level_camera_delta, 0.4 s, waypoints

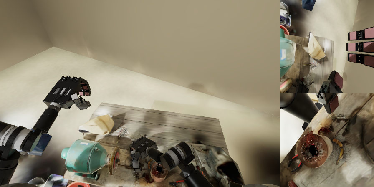R 8 895 276, -71 64 -30, 39 71 59, 117, tips -38 84 167, 68 208 225, 66 231 196, 66 255 168. L -297 544 494, 84 33 43, 51 -25 -82, 65, tips -26 -97 159, -18 -165 176, -26 -185 150, -24 -204 122. Base. Camera 983, 0 71 71, 100 0 0

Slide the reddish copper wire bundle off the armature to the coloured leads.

R493500519500500500500t500500501i500500500m501500500r501500500 L500500500500500500499t500500500i500500500m500500500r500500500 B500500500
